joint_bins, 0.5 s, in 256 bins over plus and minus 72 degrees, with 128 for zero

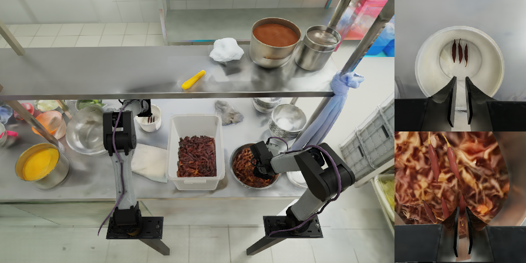R joints 24 95 28 -4 18 43, 239 -225 73, 40 -16 -90, -36 -93 0, 9. L joints 3 140 102 -17 2 2, 566 323 105, 59 0 -81, 1 -100 1, 14. Camera -171 48 1087, 54 1 -84, 0 -100 -2

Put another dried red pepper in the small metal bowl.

128 107 137 98 128 128 23 128 107 92 148 129 129 44
